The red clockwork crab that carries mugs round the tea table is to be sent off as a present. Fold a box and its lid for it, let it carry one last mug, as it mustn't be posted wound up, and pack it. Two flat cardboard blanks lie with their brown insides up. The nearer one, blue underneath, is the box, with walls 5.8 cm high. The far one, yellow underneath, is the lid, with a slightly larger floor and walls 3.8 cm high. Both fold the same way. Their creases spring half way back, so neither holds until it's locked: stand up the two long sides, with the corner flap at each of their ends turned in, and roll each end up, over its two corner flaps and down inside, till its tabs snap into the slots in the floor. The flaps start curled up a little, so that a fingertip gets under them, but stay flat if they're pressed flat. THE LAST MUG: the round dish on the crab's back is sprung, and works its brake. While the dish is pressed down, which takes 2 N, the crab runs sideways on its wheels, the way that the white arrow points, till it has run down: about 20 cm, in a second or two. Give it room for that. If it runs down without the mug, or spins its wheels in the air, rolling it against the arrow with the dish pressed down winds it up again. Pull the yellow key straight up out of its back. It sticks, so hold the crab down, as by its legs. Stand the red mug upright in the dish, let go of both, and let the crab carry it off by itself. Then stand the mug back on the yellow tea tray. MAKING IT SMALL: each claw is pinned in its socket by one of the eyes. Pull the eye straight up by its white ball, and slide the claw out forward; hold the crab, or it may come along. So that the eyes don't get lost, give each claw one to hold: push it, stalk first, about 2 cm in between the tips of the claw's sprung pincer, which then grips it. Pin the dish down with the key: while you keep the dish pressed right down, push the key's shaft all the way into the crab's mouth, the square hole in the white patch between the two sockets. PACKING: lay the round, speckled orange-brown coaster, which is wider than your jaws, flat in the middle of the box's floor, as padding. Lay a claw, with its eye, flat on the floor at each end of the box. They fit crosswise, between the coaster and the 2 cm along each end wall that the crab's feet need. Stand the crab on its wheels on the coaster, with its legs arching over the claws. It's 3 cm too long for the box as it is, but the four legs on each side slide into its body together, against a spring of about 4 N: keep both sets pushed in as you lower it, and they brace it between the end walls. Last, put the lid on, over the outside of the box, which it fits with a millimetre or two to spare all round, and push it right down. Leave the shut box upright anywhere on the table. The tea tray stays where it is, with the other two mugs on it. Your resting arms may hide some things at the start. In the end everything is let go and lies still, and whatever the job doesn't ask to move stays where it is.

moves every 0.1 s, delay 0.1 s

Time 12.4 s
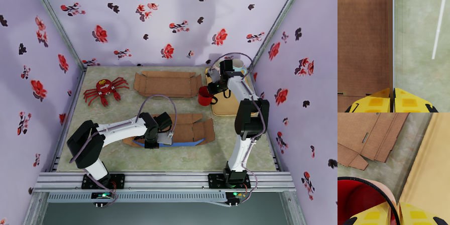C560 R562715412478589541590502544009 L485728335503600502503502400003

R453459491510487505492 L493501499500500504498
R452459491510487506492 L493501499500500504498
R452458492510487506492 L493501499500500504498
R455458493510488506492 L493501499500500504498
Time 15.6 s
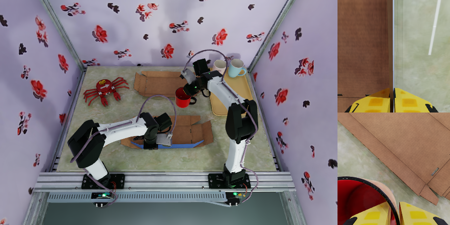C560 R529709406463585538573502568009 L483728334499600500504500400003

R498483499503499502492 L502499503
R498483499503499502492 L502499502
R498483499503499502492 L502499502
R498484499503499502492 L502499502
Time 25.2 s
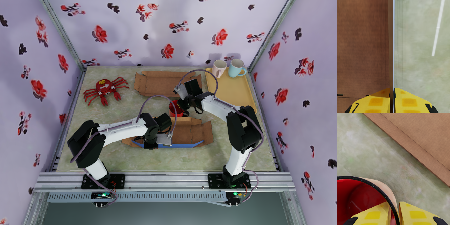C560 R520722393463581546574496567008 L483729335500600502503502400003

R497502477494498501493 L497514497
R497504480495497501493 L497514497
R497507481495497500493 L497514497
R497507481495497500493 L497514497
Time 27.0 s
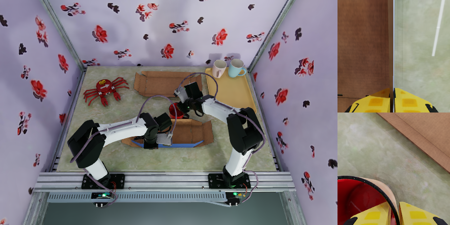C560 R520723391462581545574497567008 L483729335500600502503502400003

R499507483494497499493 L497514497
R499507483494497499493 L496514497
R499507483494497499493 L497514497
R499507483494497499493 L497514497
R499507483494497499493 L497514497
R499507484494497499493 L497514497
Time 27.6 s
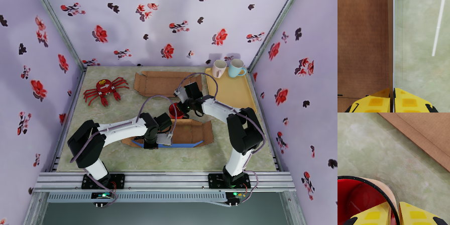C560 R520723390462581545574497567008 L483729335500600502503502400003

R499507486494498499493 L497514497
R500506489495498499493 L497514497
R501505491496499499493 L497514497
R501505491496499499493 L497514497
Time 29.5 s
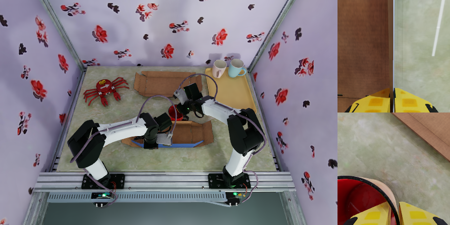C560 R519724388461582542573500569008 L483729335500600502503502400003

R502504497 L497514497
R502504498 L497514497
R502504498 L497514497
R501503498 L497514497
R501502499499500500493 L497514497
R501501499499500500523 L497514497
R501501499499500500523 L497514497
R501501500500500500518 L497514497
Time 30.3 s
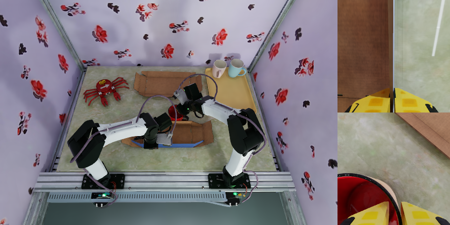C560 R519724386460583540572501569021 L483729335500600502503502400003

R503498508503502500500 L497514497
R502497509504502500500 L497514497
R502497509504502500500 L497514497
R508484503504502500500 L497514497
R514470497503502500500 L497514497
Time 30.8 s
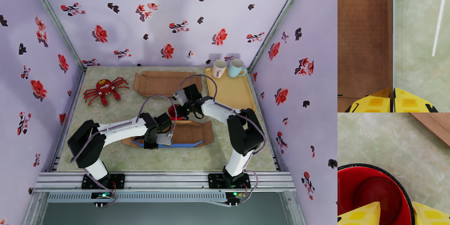C560 R519725385460583538572502570030 L483729335500600502503502400003

R517455492503500499500 L497514497
R518443492504498499500 L497514497
R518454488504492496505 L497514497
R518466485504487494500 L497514497
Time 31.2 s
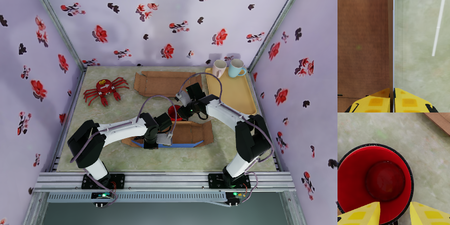C560 R522716377461586533570504572031 L483729335500600502502502400003

R522480481504483492506 L497514497
R524487480504481491500 L497514497
R525490479505480491506 L497514497
R525494477504479490505 L497514497
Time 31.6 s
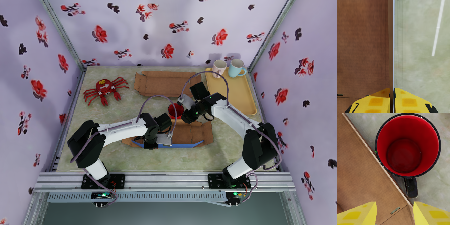C560 R528711365462590521554503584039 L483729335500600502502502400003

R525496476504479490506 L497514497
R525496476503479490500 L497514497
R526497476503479490506 L497514497
R526497475503479490500 L497514497
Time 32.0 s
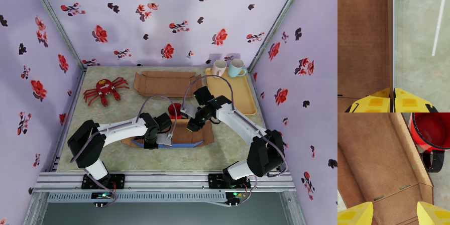C560 R533711354465593511536502593045 L483729335500600502502502400003

R526498475503478490506 L497514497
R525499474503478489500 L497514497
R523504477503480490506 L497514497
R522508482503482490500 L497514497
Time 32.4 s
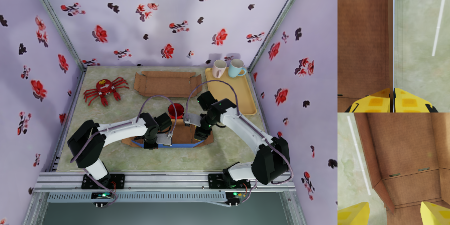C560 R540711341472596499514505599053 L483729335500600502502502400003

R519510488504485490500 L497514497
R515506499506490492500 L497514497
R511508507507494494500 L497514497
R509510513508497496500 L497514497
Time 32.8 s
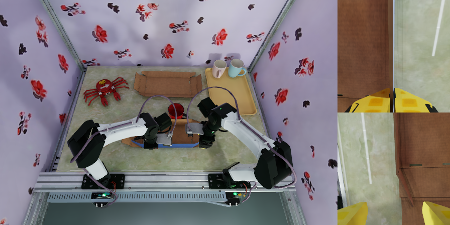C560 R543714334476597493502508600055 L483729335500600502502502400003

R507512515508498496500 L497514497
R505510518510499497500 L497514497
R503508523512500498500 L497514497
R502508524512500499500 L497514497
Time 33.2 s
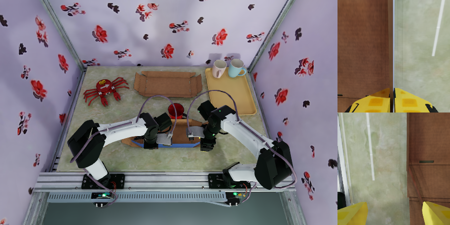C560 R544718331479597489500512599055 L483729335500600502502502400003

R501508525512500499500 L497514497
R500507525512500499500 L497514497
R500504526512500499500 L497514497
R501502525512500499500 L496514497
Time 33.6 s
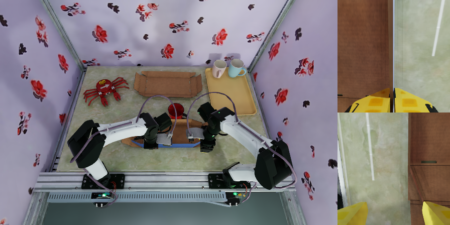C560 R545720331479597489500511599055 L483729335500600502502502400003

R501501525512500499500 L497514497
R501501524511500498500 L497514497
R501500524511500498500 L497514497
R501500524511500498500 L497514497
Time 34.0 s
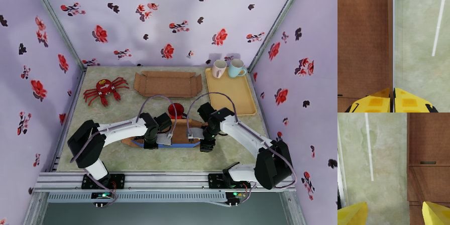C560 R544720332479597490500511599055 L483729335500600502502502400003

R501500524511500498500 L497514497
R501500524511500498500 L497514497
R501500524511500498500 L497514497
R501500524511500499500 L497514497
R501499522510500499500 L497514497
R501499517508500499500 L497514497
R500499514506500499500 L497514497
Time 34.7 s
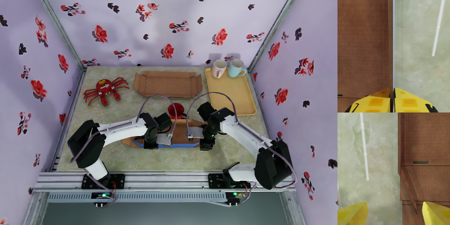C560 R545721334480598494499506600055 L483729335500600502502502400003

R500499513506501500500 L497514497
R500499513505501500500 L497514497
R500499513505501500500 L497514497
R500499512505501500500 L497514497
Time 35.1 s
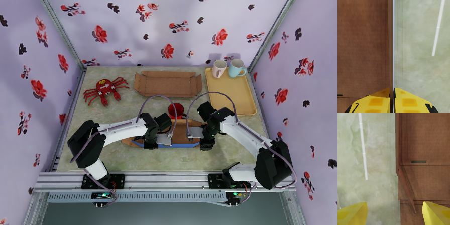C560 R545721335480598495499505600055 L483729335500600502502502400003

R500499512505501500500 L497514497
R500499512505501500500 L497514497
R500499512505501500500 L497514497
R501499512505501500500 L497514497
R500499511504501500500 L497514497
R500499508503500500500 L497514497
R500499506 L497514497
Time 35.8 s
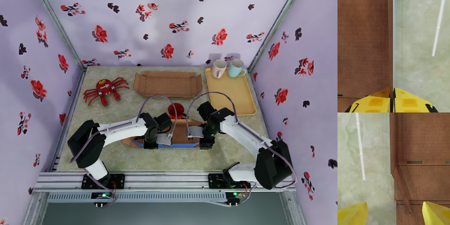C560 R544721336480598497499503600055 L483729335500600502502502400003

R500499506 L497514497
R500499506 L497514497
R500499505 L497514497
R500499505 L497514497
R500499505 L497514497
R500499505 L497514497
R500499505 L497514497
R500499505 L497514497
R500499504 L497514497
R500499503 L497514497
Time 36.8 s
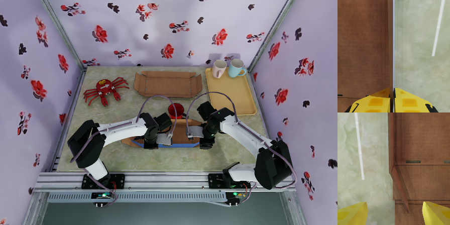C560 R545721336480598498499502600055 L483729335500600502502502400003

R500499503 L497514497
R500499503 L497514497
R500499503 L497514497
R500499503 L497514497
R500499502 L497514497
R500499502 L497514497
R500499502 L497514497
R500499502 L497514497
R499509502 L497514497
R499519501 L497514497
R500527503500500500495 L497514497
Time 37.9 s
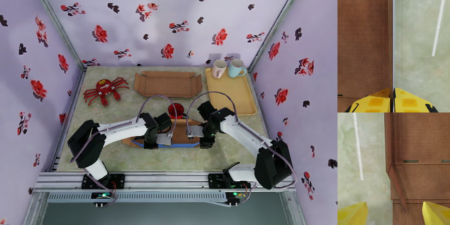C560 R544722338480598500499500600055 L483729335500600502502502400003

R501531503499500499495 L497514497
R501522515499500499482 L497514497
R499512525500500500482 L497514497
R499499529501500501482 L497514497
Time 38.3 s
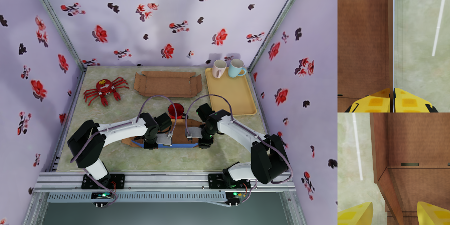C560 R545729340481598497499503600040 L483729335500600502502502400003

R497486531502499502482 L497514497
R496467528502499502494 L496514497
R497455522 L497514497
R500464521497499499533 L497514497
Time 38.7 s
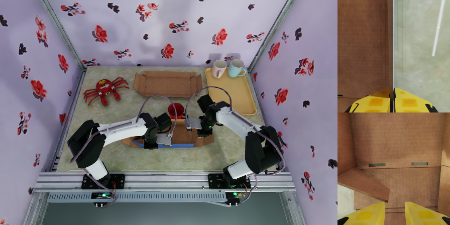C560 R544723352479598503500497600022 L483729335500600502503502400003

R504481517493499498529 L497514497
R506498513490499497515 L497514497
R506503508491499497500 L497514497
R503500504493498499500 L497514497
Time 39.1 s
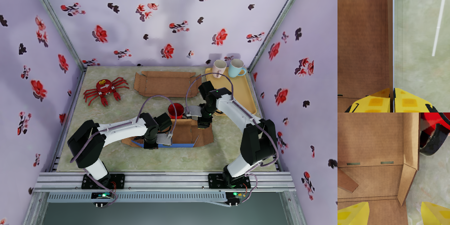C560 R544716363479598505501496600052 L483729335500600502503502400003

R501503499494499499506 L497514497
R501509496494499499506 L497514497
R501513493494499499500 L496514497
R501513494495499500500 L497514497
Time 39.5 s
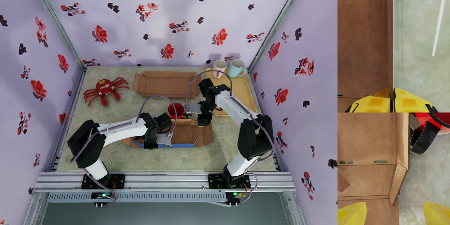C560 R544716366480598503500497600057 L483729335500600502503502400003

R501513495495500500500 L497514497
R501515496496500500500 L497514497
R500517496496500500500 L497514497
R500516495496500500500 L497514497
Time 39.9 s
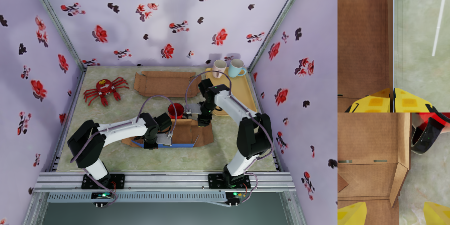C560 R544718366480598502499498600058 L483729335500600502503502400003

R500513495496500500500 L497514497
R500511495496500500500 L496514497
R500509494496500500500 L497514497
R500509494496500500500 L497514497
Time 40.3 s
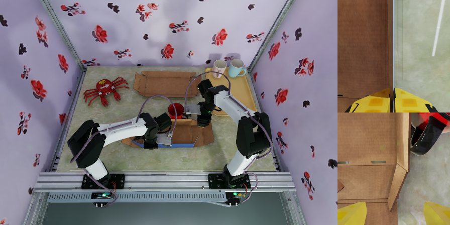C560 R544720366480598502499498600058 L483729335500600502503502400003

R500508494496500500500 L497514497
R500508494496500500500 L497514497
R500508494496500500500 L497514497
R500508494496500500500 L497514497
R500508494497500500500 L497514497
R500507494497500501500 L497514497
R500504495 L497514497
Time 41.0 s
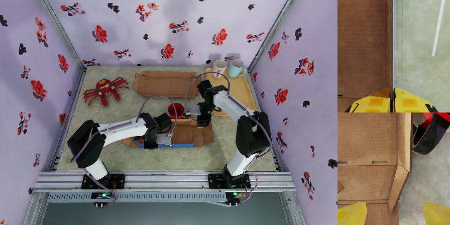C560 R544721366481598500499499600058 L483729335500600502503502400003

R499502497 L497514497
R499502497 L497514497
R499502496 L497514497
R499502496 L497514497
R499502496 L497514497
R498501497 L497514497
R498501497 L497514497
R498501497 L497514497
R498501497 L497514497
R498501497 L497514497
R498511497 L497514497
R498521497 L497514497
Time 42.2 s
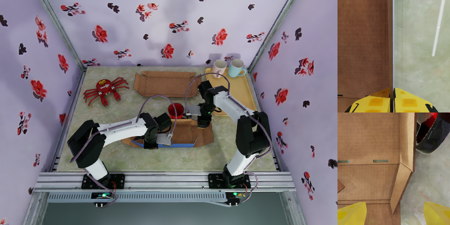C560 R545722365481598500499500600058 L483729335500600502503502400003

R498524493499500501491 L497514497
R497522490500500501491 L497514497
R496513483501500502482 L497514497
R496504476502500502482 L497514497
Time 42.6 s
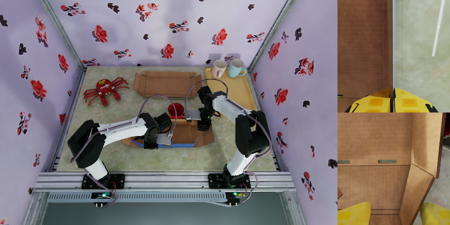C560 R546730362482598497499503600046 L483729335500600502503502400003

R495481478503500502482 L497514497
R493459482503501503482 L496514497
R496447489501505503482 L497514497
R501442490496509503487 L497514497
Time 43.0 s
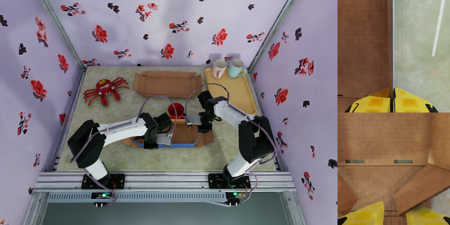C560 R546728357481598499498500600018 L483729335500600502503502400003

R505456489491514505495 L497514497
R510471486487519506500 L497514497
R515485483484523507500 L497514497
R513488484484524508500 L497514497
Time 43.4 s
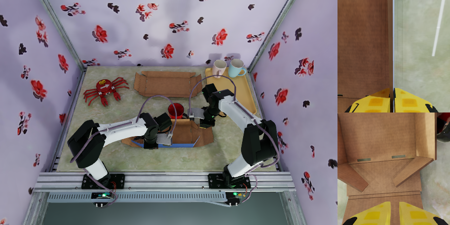C560 R548718357477597497510505599009 L483729335500600502503502400003

R510488486485523509500 L497514497
R509489487485523509500 L497514497
R509491487484524509500 L496514497
R508492487484524509500 L497514497
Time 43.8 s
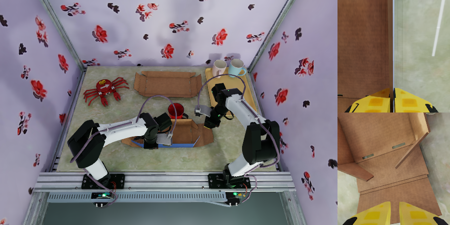C560 R553717356468594493534519592009 L483729335500600502503502400003

R508494486483524509500 L497514497
R507495485482524510500 L497514497
R507497484481524510505 L497514497
R507498484480523510505 L496514497
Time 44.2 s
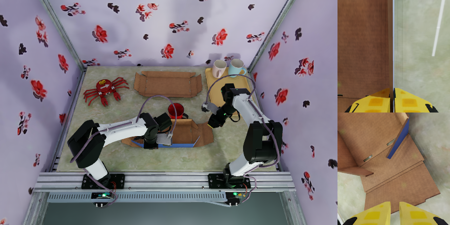C560 R557716356460591493550528582010 L483729335500600502503502400003

R507498484480523510500 L497514497
R506498484480523510500 L497514497
R506497484480524511500 L497514497
R505497485480524511500 L497514497
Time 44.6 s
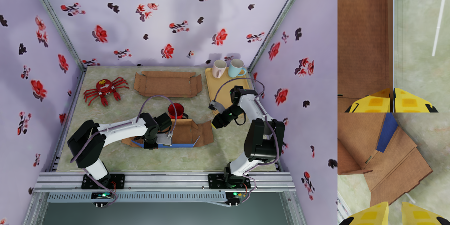C560 R562716355451587492564541565013 L483729335500600502503502400003

R505496485480524511500 L497514497
R505496486480523511500 L497514497
R504495486480523512505 L496514497
R504495486480524512505 L497514497
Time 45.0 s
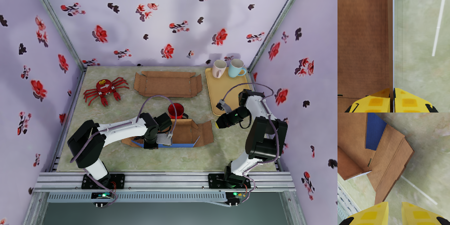C560 R566717355443582494573553544014 L483729335500600502503502400003

R504495486480524512500 L497514497
R504495487480524512500 L496514497
R507506488481521512500 L497514497
R508517488483519512500 L497514497
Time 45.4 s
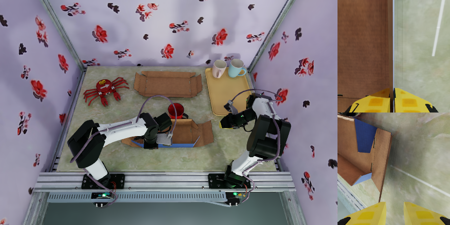C560 R571717354436577499575563520018 L483729335500600502503502400003

R504515489486513509500 L497514497
R500516494492508506500 L497514497
R498515500497504504500 L497514497
R498518500497503504500 L497514497
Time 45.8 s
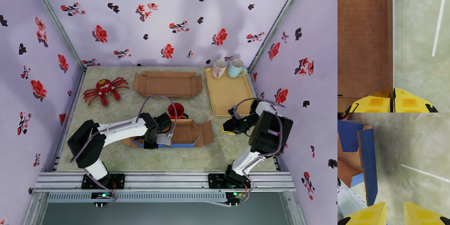C560 R574724351432573498573568503018 L483729335500600502503502400003

R498514500497503504500 L497514497
R498511501498502503500 L497514497
R498508500499502502500 L497514497
R497508500499502503500 L497514497
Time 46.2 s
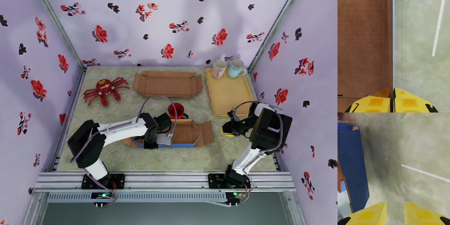C560 R574729351431572498572569502018 L483729335500600502503502400003

R497508498498502503500 L497514497
R497507499498502503500 L497514497
R497507498498502503500 L497514497
R497507498498502503500 L496514497
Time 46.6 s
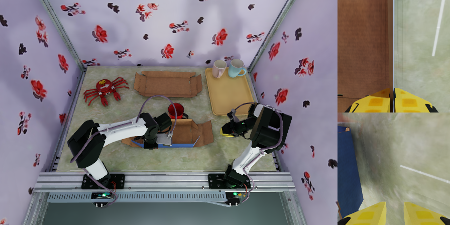C560 R575732351431573498573569502018 L483729335500600502503502400003

R497504498498502503500 L497514497
R497501498498501503500 L497514497
R496498498498501503500 L497514497
R496498498498501503500 L497514497
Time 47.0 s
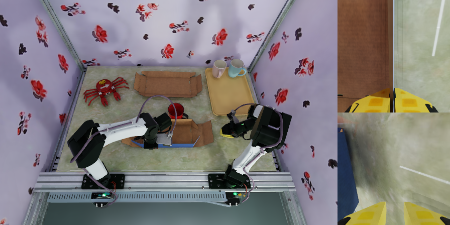C560 R575734351431573499573569502018 L483729335500600502503502400003

R496498498498501503500 L497514497
R496498497498501503500 L497514497
R495497497498501503500 L497514497
R495497497498501503500 L497514497
R495497497497501503500 L496514497
R495497497497501503500 L497514497
R495497497497501503500 L497514497
R495497497497501503500 L497514497
R495497497497501503500 L497514497
R495497497497501503500 L497514497
R496497496497501503500 L497514497
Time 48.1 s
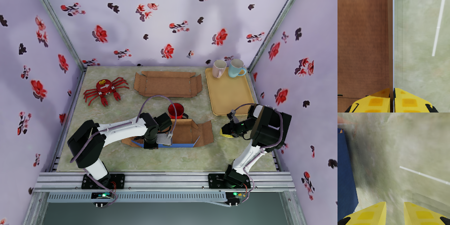C560 R575734352431572499572569502018 L483729335500600502503502400003

R497497496498501503500 L497514497
R497498496498501502500 L497514497
R497498496497500502500 L497514497
R498498496497500501500 L497514497
